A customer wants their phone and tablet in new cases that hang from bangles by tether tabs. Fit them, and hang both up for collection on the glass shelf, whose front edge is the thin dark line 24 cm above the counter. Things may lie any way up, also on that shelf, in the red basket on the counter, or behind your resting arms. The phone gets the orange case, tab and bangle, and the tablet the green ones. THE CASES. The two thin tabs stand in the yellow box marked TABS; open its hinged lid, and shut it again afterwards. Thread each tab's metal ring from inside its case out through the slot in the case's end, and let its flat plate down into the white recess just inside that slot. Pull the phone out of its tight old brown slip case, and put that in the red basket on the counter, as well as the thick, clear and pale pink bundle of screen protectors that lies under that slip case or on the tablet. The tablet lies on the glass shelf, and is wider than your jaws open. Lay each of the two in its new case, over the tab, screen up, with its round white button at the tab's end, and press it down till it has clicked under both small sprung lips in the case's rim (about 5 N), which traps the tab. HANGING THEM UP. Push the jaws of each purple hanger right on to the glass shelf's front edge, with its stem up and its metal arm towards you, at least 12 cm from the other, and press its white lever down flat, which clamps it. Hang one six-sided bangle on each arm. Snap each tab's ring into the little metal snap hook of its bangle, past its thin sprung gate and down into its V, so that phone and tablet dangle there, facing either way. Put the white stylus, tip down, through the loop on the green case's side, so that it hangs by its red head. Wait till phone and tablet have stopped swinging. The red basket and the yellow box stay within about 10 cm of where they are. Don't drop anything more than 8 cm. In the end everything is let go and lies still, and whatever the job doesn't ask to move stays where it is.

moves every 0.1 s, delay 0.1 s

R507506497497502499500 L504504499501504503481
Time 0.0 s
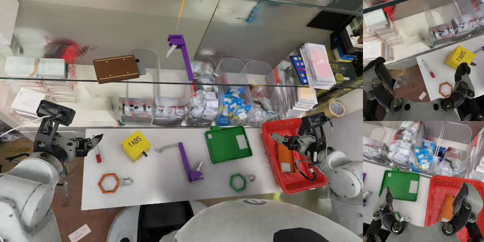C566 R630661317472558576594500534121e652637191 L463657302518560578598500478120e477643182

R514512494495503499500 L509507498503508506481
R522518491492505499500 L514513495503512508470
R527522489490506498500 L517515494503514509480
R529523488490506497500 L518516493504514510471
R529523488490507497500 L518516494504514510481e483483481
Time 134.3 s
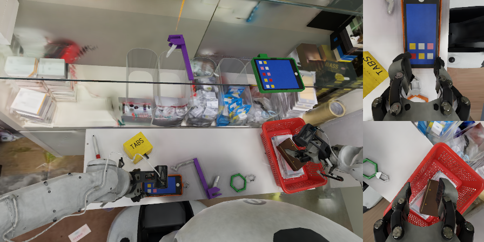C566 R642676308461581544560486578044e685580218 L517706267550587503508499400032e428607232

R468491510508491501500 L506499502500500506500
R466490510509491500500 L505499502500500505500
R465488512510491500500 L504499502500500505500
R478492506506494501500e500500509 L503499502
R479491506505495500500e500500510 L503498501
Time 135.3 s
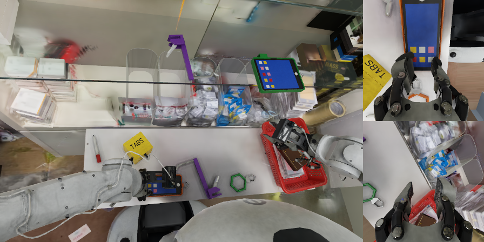C566 R615666318451569553539463585043e685585227 L519706267541591503508500400031e430610235

R464486509509492499500
R476490507506494500500
R476491507506494499500
R472489510508493497500
R465485511509492497500
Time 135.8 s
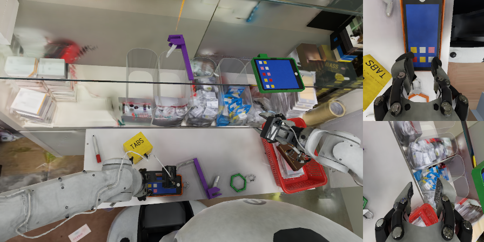C566 R601661322447565555526451583043e685590234 L519706267541591503508500400031e430610235

R478490507506495499500
R478491509505495496500
R474490513506494492500
R471486513507493493500
R472487514507494492500
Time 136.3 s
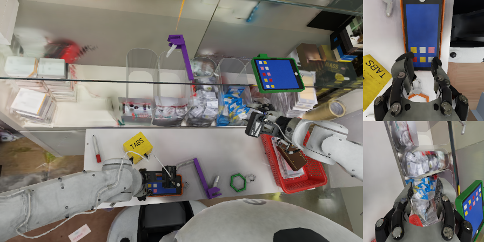C566 R588656328447564556512441580043e681596245 L519706267541591503508500400031e430610235

R471487516507494489500
R474488513506494491500
R474487514507494491500e481518527
R472488516507494489500e475519531
R473490512505495492500
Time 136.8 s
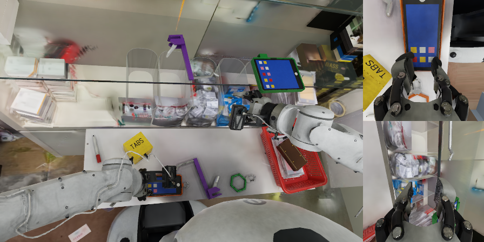C566 R576650335455568558491432573043e673603260 L519706267541591503508500400031e430610235

R474490513506494491500
R472488516508493488500
R477491511505495492500
R481493510505493491500
R482495512507490488500
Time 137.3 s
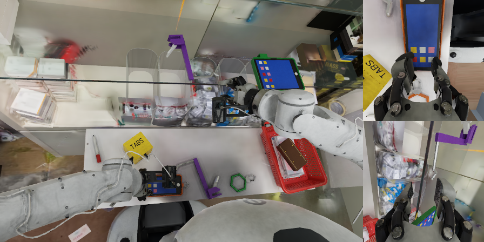C566 R565646341461570560471429564043e662605273 L519706267541591503508500400031e430610235

R481494512508488487500
R484497510508488487500
R485497510508488488500
R485498510507488488500
R486497510507488487500
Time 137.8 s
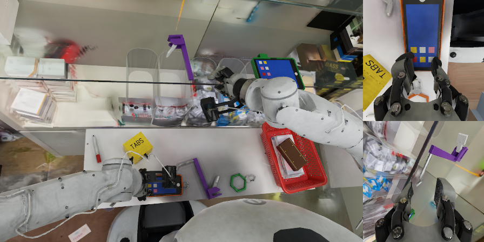C566 R557643347464571561442432545043e654601282 L519706267541591503508500400031e430610235

R486497510508488487500e484474515
R485497510508488487500e484469515
R487496512508488486500
R488498511505487486500
R489500510503487486500
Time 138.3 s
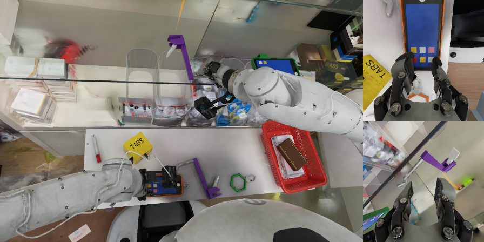C566 R550642352467572561419445521043e645590289 L519706267541591503508500400031e430610235

R490501511502488486500e476461510
R490503511501488485500e472455509
R492501513502488484500
R492501513502489484500
R491502511501488484500
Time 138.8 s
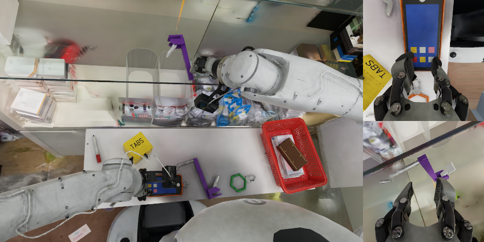C566 R544643356474580554405469501043e632574292 L519706267541591503508500400031e430610235

R491502511501489485500e460461497
R496501509501493491500e470468495
R499499509502494492500
R499501508501494491500
R495501506500494492500
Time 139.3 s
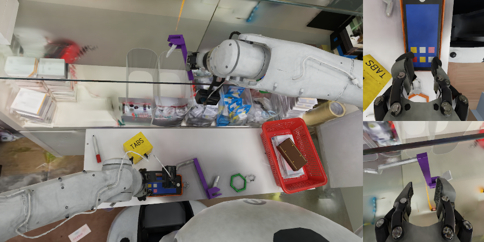C566 R541644359481584550402487486043e618562292 L519706267541591503508500400031e430610235

R496501506500495493500e476487494
R497501506501495493500e477487494
R498500507501495493500
R498501506501495493500
R499501504501497496500
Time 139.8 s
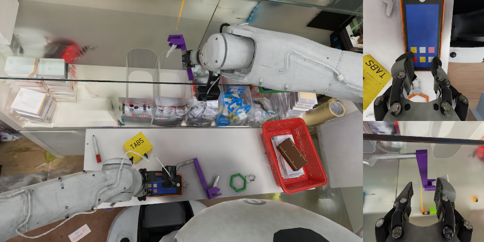C566 R539645361486586548403498477043e609557290 L519706267541591503508500400031e430610235

R500501502
R501500502e496497498
Re496497498
R501500502
hold
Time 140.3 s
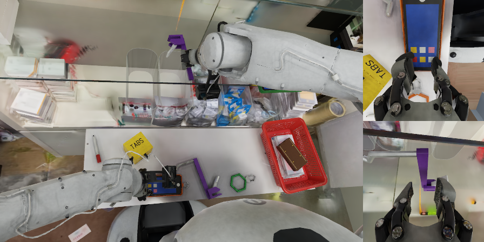C566 R539645362487586549403499476043e606557290 L519706267541591503508500400031e430610235

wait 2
L500502500
L500504500
L500505500
L500505499
L501506499
L501506499
